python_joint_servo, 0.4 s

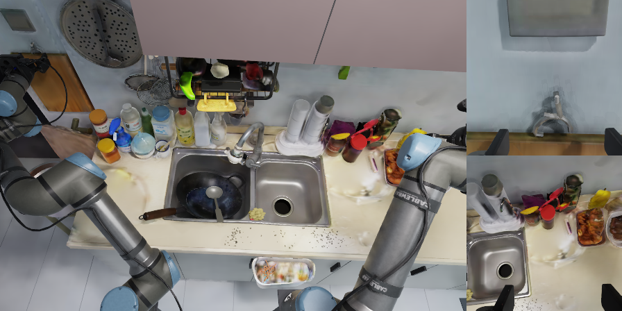R joints -115 -74 -70 -98 98 -13, 338 -568 627, 49 -8 -87, -17 -98 0, 82. L joints -46 -141 -51 -1 50 8, 885 736 415, 99 4 -15, 4 -100 0, 88. Camera -117 6 1314, 52 -4 -85, -1 -100 4
right.servo_j([-2.003, -1.296, -1.225, -1.712, 1.708, -0.230])
right.gripper.move(0.082)
left.servo_j([-0.802, -2.465, -0.884, -0.019, 0.870, 0.144])
left.gripper.move(0.088)

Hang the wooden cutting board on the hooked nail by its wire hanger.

right.gripper.move(0.083)
left.servo_j([-0.694, -2.208, -1.313, 0.129, 0.766, 0.181])
left.gripper.move(0.087)
